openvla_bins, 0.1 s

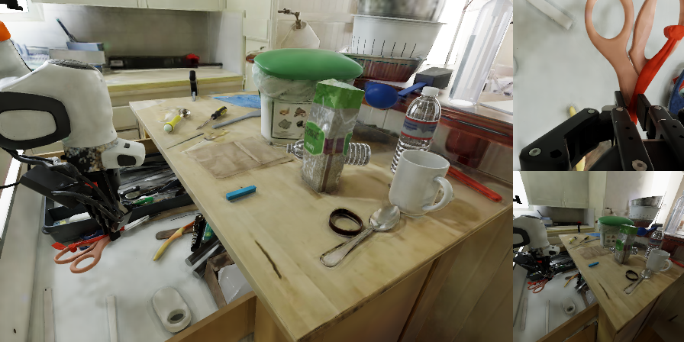R -310 132 611, -5 88 47, -87 -26 41, 17. Camera 308, 4 -88 -47

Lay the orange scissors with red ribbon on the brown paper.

128 128 128 128 128 128 0
